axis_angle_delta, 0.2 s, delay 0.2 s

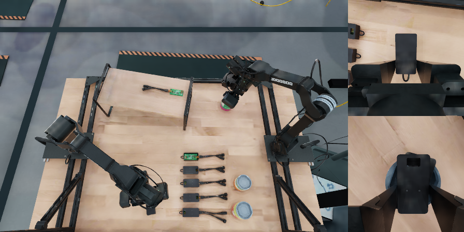R 236 -250 100, 10 13 -99, 81 -59 0, 34. L -234 121 60, -23 -22 -95, -18 97 -18, 35. Camera -301 31 1027, 42 0 -91, 1 -100 1

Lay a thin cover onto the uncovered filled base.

right position: 0.0 0.0 0.0; rotation: -0.86 -0.11 0.50 0.1; gripper: 0.0
left position: 4.1 -1.0 4.5; rotation: -0.72 -0.26 -0.64 42.0; gripper: 0.0
